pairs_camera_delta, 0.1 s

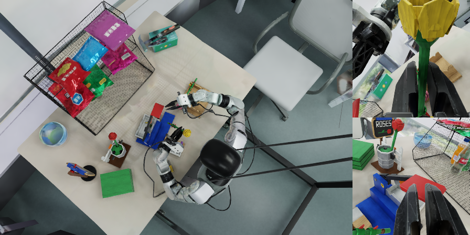R -40 -46 1161, -94 32 14, -31 -95 10, 8. L 28 59 1175, 63 -76 18, 60 61 52, 9. Camera 1331, 0 -28 -96

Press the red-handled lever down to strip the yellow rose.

R: position x=-17 y=-9 z=+2 rotation rx=-5.2 ry=+6.4 rz=+9.1 grip=-1 | L: position x=+5 y=+0 z=+6 rotation rx=-2.5 ry=-10.9 rz=+3.9 grip=-9
